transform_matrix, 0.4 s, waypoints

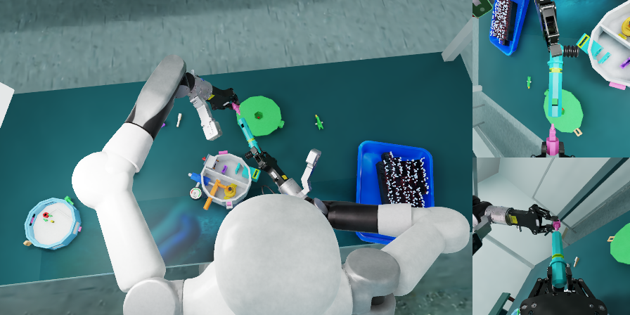R 426 -39 216, 84 54 5, 37 -50 -78, 22. L 576 25 260, 10 -58 -81, -17 79 -59, 19. Camera 8 51 1260, 36 -2 -93, -9 -100 -1
right matrix: 0.400 0.370 0.838 0.426 -0.674 -0.501 0.543 -0.039 0.621 -0.782 0.049 0.216; gripper: 0.022
left matrix: -0.980 -0.173 0.102 0.576 -0.200 0.787 -0.583 0.025 0.020 -0.592 -0.806 0.260; gripper: 0.019

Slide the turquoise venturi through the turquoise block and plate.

right matrix: 0.400 0.365 0.840 0.426 -0.676 -0.501 0.540 -0.039 0.618 -0.785 0.047 0.215; gripper: 0.000
left matrix: -0.980 -0.172 0.105 0.572 -0.200 0.786 -0.584 0.023 0.018 -0.593 -0.805 0.260; gripper: 0.000
